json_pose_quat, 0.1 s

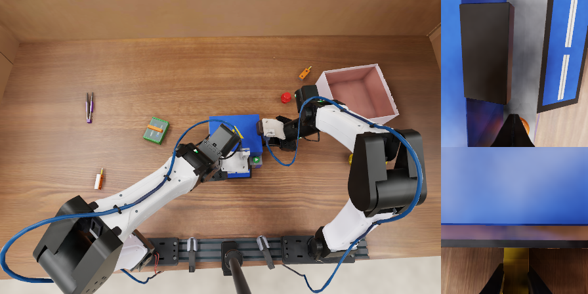R 322 -124 29, -2 59 -81, 100 2 -1, 16. L 250 32 70, 29 -18 -94, -96 -8 -28, 0. Camera 63 31 787, 31 -1 -95, -1 -100 0
{"right": {"position": [0.322, -0.124, 0.029], "rotation": [0.226, -0.666, -0.679, -0.212], "gripper": 0.016}, "left": {"position": [0.250, 0.032, 0.070], "rotation": [0.033, -0.714, 0.679, -0.168], "gripper": 0.000}}

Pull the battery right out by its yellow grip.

{"right": {"position": [0.325, -0.131, 0.029], "rotation": [0.225, -0.667, -0.677, -0.212], "gripper": 0.003}, "left": {"position": [0.246, 0.036, 0.061], "rotation": [0.036, -0.715, 0.681, -0.153]}}
